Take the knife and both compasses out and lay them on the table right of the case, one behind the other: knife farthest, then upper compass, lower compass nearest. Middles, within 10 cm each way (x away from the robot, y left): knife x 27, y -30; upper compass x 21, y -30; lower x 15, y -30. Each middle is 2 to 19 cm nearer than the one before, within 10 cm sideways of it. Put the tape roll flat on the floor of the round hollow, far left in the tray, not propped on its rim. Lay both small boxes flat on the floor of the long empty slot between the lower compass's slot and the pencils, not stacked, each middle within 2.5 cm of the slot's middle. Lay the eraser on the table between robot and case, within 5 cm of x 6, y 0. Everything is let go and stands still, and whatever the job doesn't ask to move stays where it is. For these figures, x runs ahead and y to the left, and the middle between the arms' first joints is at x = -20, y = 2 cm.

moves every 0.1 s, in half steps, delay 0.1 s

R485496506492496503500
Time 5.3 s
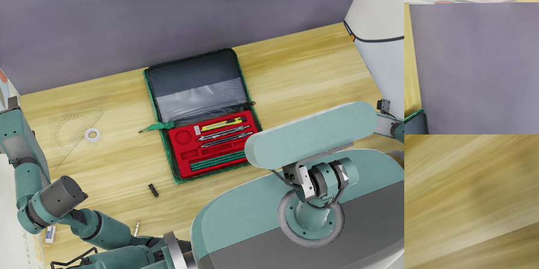C562 R601774412471565570591542499086e634758301 L402716374466535587488406532086e471749312

R468492510485492506500 L496504497
R438482522470486514500 L497504495
R409476532453480520500 L498502498
R390468535446476523500
R383470532442474524500 L498502498
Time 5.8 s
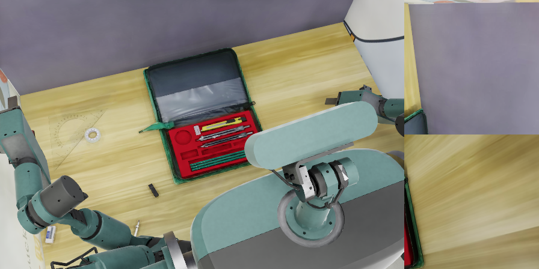C562 R583771416453580538584553493086e625765334 L402716374466535587488406532086e472749312

R384482520451504501500
R386488511463532479500
R385490502470542468500
R382498494469544461500
R381500486469546459500
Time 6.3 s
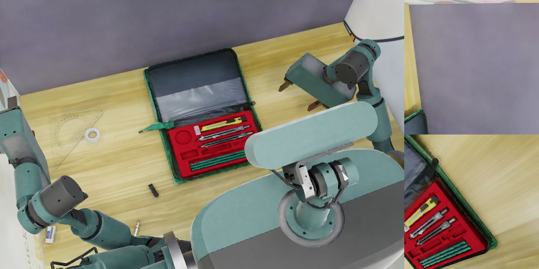C562 R552770418473595513582530452086e596754364 L402716374466535587488406532086e472749312

R383502486469546459500
R399502486474538466500
R417500489478532471500
R441498492486522482500
R466498497493512489500
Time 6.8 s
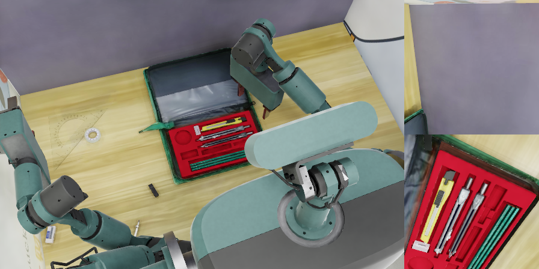C562 R527770415503600494564494423086e571735371 L402716374466535587488406532086e472749312

R486500498497506495500
R498498502
hold
hold
hold
R494512503502506500460
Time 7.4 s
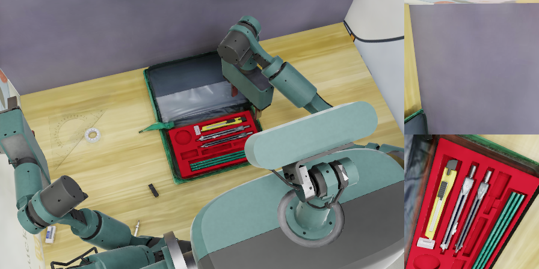C562 R525771414505600492561491421086e568731372 L402716374466535587488406532086e472749312

R487524504504514501460
R473550506508532503460
R460574509509548505461
R467578508507540505473
R477572507506528503490
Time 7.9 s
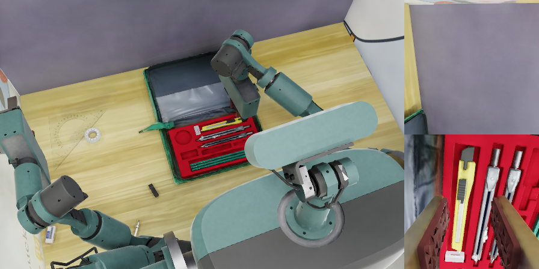C562 R518784416500600498535498406018e568733369 L402716374466535587488406532086e472749312

R490550503504514501500
R498530500
R500514500
hold
hold
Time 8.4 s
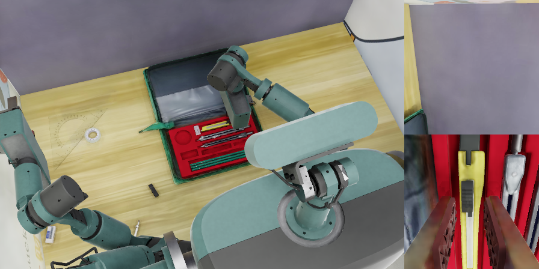C562 R517792416500600499528499404016e569735367 L402716374466535587488406532086e472749312

hold
R501510504
R503518505
R502518502
R500518500
R500510500
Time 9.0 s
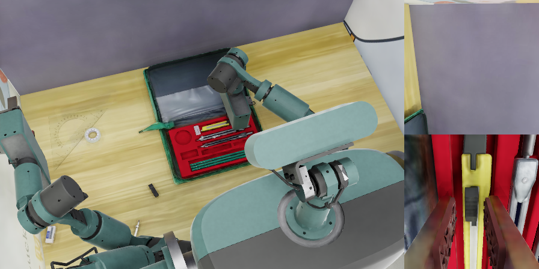C562 R517796417500600500528500404016e569735367 L402716374466535587488406532086e472749312

hold
hold
hold
R500502500500500500491
R500502500500500500491
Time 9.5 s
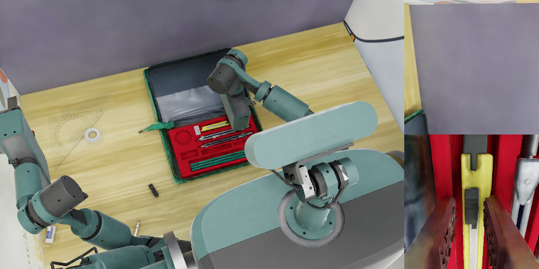C562 R517796417500600500529500404010e569735367 L402716374466535587488406532086e472749312

R501498504
hold
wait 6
R498490500
R498478498
R498460498
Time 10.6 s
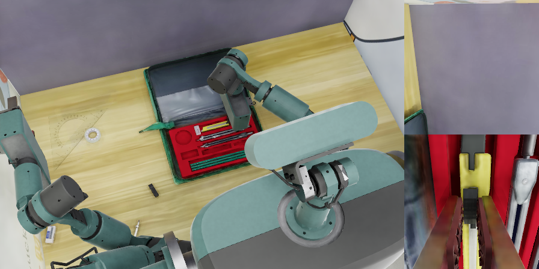C562 R517794417500600499529499404007e569735367 L402716374466535587488406532086e472749312

R498446500
R521454511
R542468520
R576484533
R599496542
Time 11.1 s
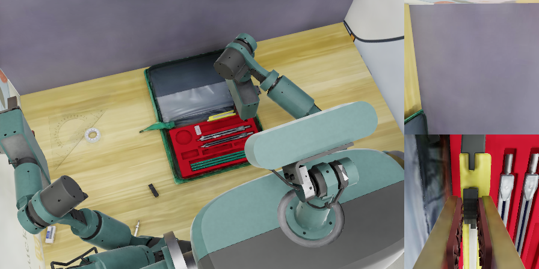C562 R526784421500600500529500404007e572736370 L402716374466535587488406532086e472749312

R613502548
R615502548
R615502548
R616500550
R603502544
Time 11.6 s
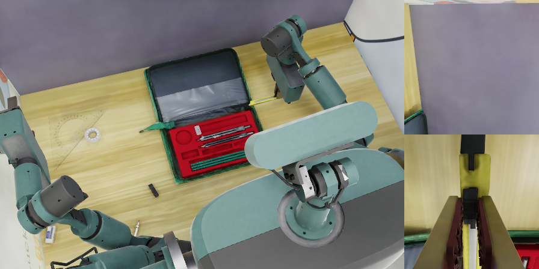C562 R556784434500600500529500404007e586744375 L402716374466535587488406532086e472749312

R593506541
R561532527
R533558513
R516558504
R504544501
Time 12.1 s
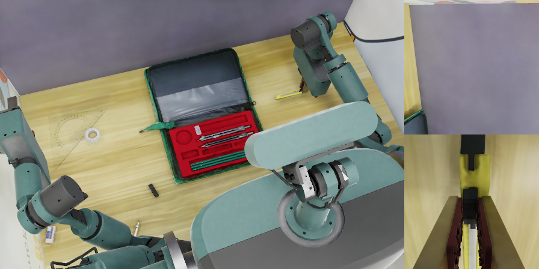C562 R571793440500600500528500404007e595749378 L402716374466535587488406532086e472749312

R500530498
R500518498
R500508500
hold
hold
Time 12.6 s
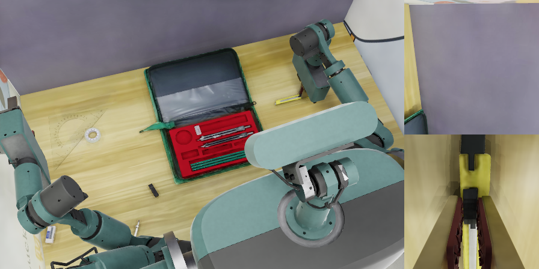C562 R570797440500600500529500404007e597750376 L402716374466535587488406532086e472749312

hold
R498500500500500500522
R500500500500500500522
R500500500500500500510
hold
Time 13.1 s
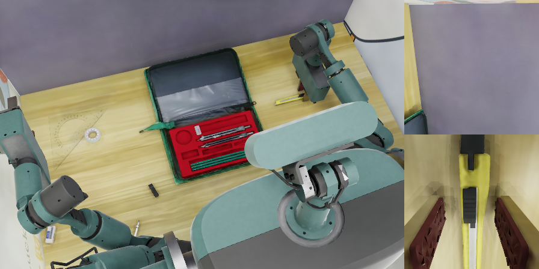C562 R571798440500600500529500404029e596750376 L402716374466535587488406532086e472749312

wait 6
R500486502
R500472500
R489448492500500500487
R478428487500500500487
R448450471500500500495
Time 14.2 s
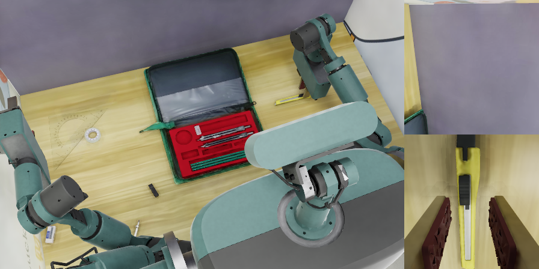C562 R569788438500600499529499404018e593748376 L402716374466535587488406532086e472749312

R420476453
R405492443
R398498437
R396500435
R394500435
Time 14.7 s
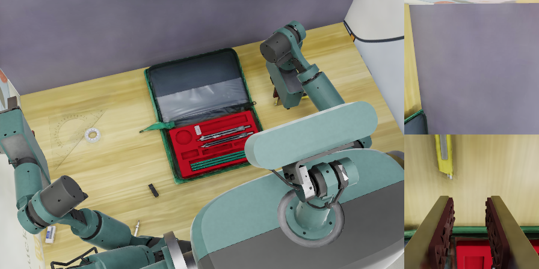C562 R544784424500600499528499404018e580744369 L402716374466535587488406532086e472749312

R403500440
R413500446
R440522464
R461542476
R483538490
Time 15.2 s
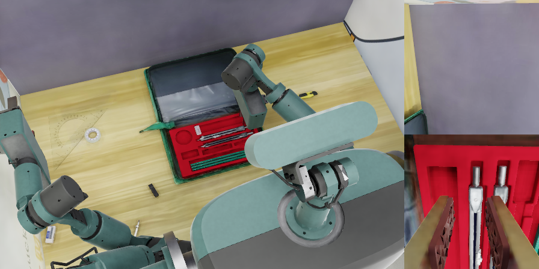C562 R524789412500600499529499404018e571740361 L402716374466535587488406532086e472749312

R497530495
R500516500
hold
hold
hold
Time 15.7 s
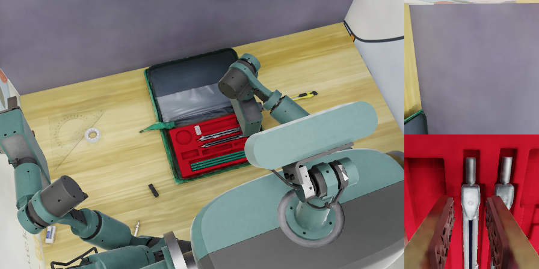C562 R523793411500600499529499404018e571741360 L402716374466535587488406532086e472749312

R504508501
R508514503500502500500
R506516503
R502516500
R500508500
hold
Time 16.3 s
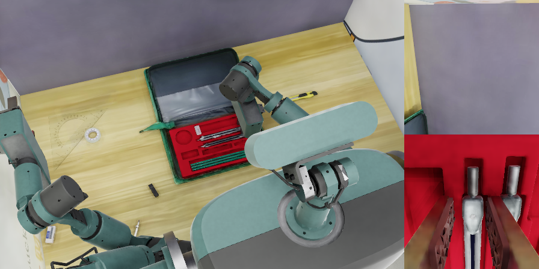C562 R524796412500600500528499404018e572742359 L402716374466535587488406532086e472749312

hold
hold
R500500500500500502490
R500500500500500502490
R502500500
hold
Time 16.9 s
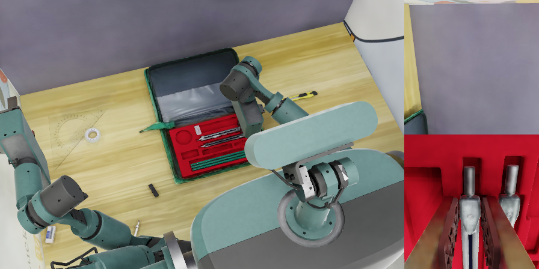C562 R524796411499600499528499404013e572742359 L402716374466535587488406532086e472749312

hold
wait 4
R498490500
R496478499
R498458500
R500444500
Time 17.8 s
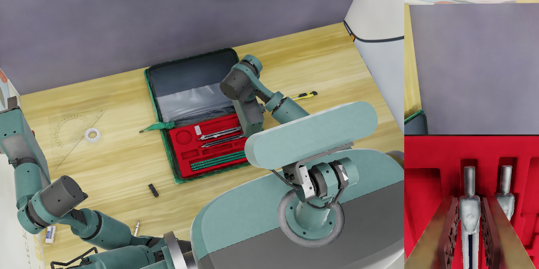C562 R525792411500600499528499404013e572742360 L402716374466535587488406532086e472749312

R523454507
R548468515
R581484525
R609496531
R620502535
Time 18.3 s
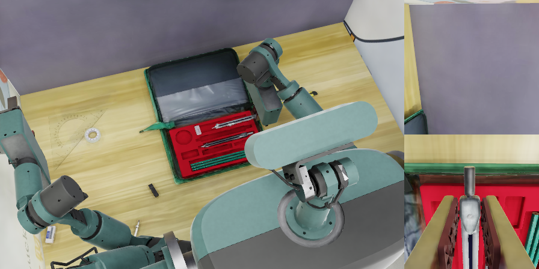C562 R541784416499600499528500404013e577745363 L402716374466535587488406532086e472749312

R620502535
R622502537
R622502537
R613504532
R601506528
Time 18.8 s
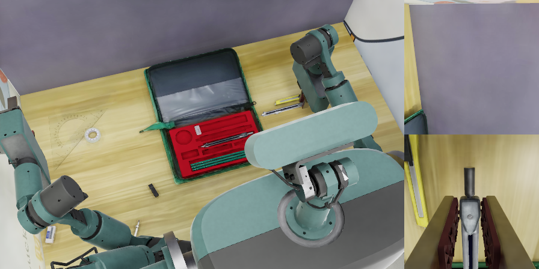C562 R573784426500600499528500404013e592753367 L402716374466535587488406532086e472749312

R568532519
R537560511
R516558504
R504546501
R500532498
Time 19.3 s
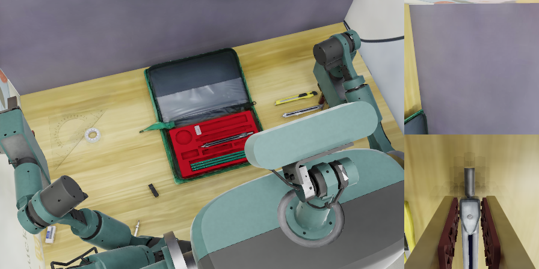C562 R583796429499600500527500404013e601757366 L402716374466535587488406532086e472749312

R500520498
R500508500
hold
hold
hold
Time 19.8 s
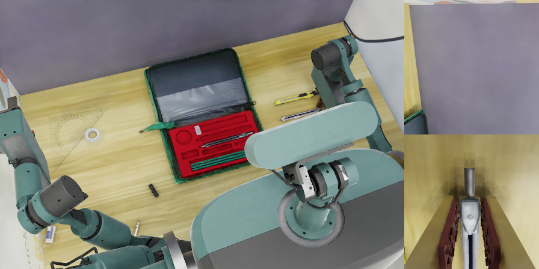C562 R583798428499600499528500404013e601758365 L402716374466535587488406532086e472749312

R498500500500500500517
R500500500500500500517
R500500500500500500507
hold
hold
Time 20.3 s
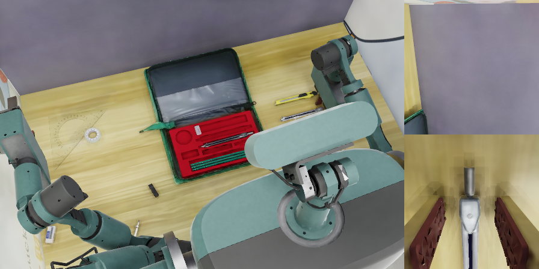C562 R583798428499600499528499404029e601757366 L402716374466535587488406532086e472749312

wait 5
R500484500
R500468500
R486444496500500500488
R471422490500500500488
R435446475500500500494
R402476462
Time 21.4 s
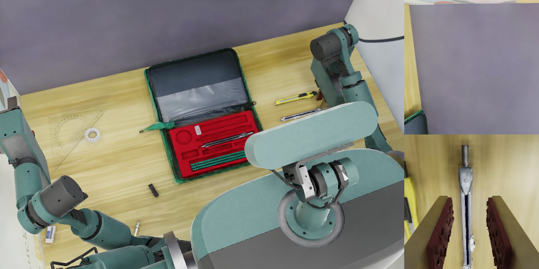C562 R576785426500600499527500404018e594754367 L402716374466535587488406532086e472749312

R385492454
R379496453500496500500
R381500453
R380498451
R387498454
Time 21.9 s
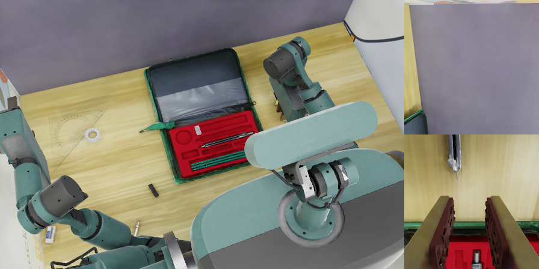C562 R545785413500600498528498404018e579748359 L402716374466535587488406532086e472749312

R391500455
R423522469
R450542479
R479540491
R494532497
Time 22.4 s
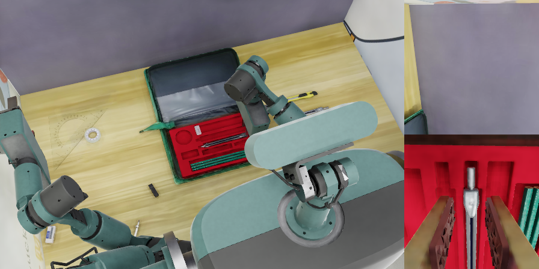C562 R526790406500600499529499404018e571743354 L402716374466535587488406532086e472749312

R500516500
R500506500
hold
hold
hold
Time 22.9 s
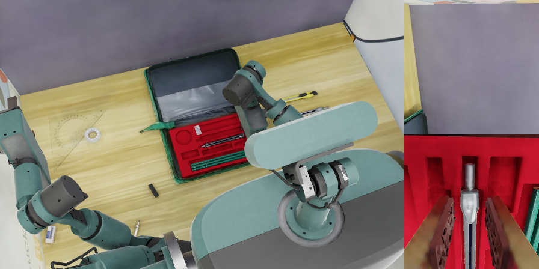C562 R526793406500600499529499404018e571744353 L402716374466535587488406532086e472749312

hold
R500508500
R500514500
R500516498
R502516500
R500510500
hold
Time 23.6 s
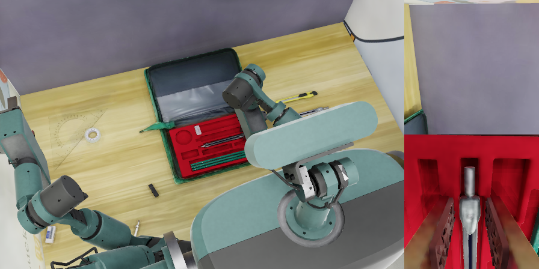C562 R526796406500600499529499404018e572744353 L402716374466535587488406532086e472749312

hold
hold
R500500500500498500490
R500500500500498500490
R500502502502500500495
hold
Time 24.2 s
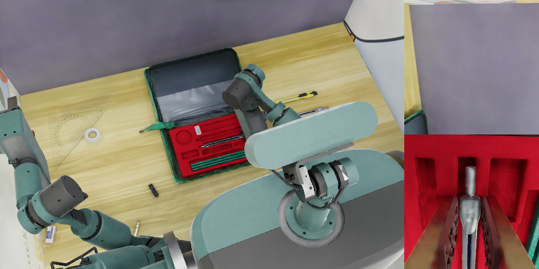C562 R526796405500600499531499405013e572744353 L402716374466535587488406532086e472749312

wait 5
R498488502
R496478501
R498458500
R500442500
R525452506
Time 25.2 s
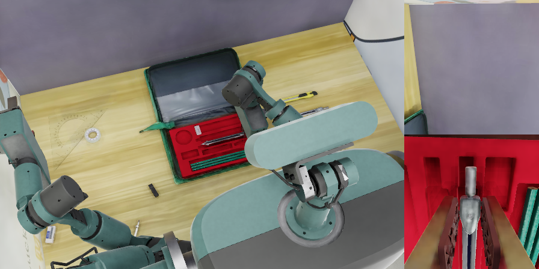C562 R526788405501600499530499405012e572744353 L402716374466535587488406532086e472749312

R551468509
R587486514
R613498516
R627502517
R627502517
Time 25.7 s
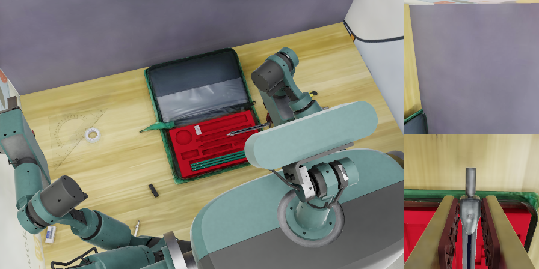C562 R550784409500600500530500405012e580750355 L402716374466535587488406532086e472749312

R629502518
R627500517
R619502516
R609506515
R573534510
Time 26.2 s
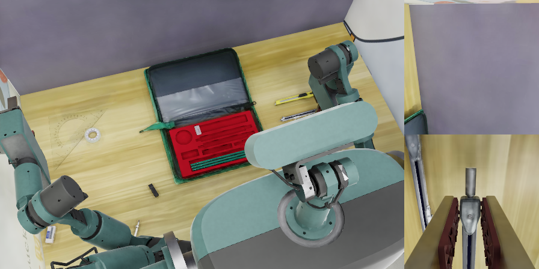C562 R583784414500600500530500405012e594758356 L402716374466535587488406532086e472749312

R540562505
R518560500
R506550499
R500534498
R500520498
